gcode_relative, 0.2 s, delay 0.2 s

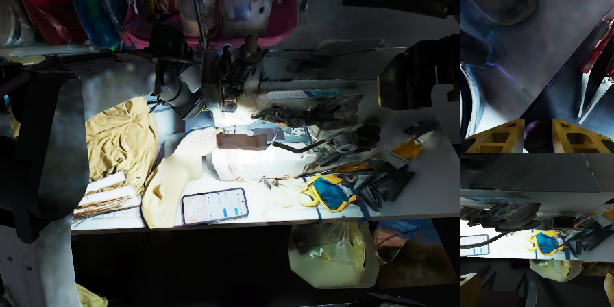R 272 -269 400, 48 1 -88, 3 -100 0, 94. L 503 54 123, 43 -29 -85, -75 -64 -16, 19. Camera 57 2 639, 49 -6 -87, -7 -100 3

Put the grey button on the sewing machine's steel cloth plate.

T1 G91 G1 X0.0 Y0.0 Z0.0 A0.0 B0.0 C0.0 S94.0
T2 G91 G1 X0.4 Y0.1 Z0.6 A0.2 B-0.1 C-0.3 S32.6
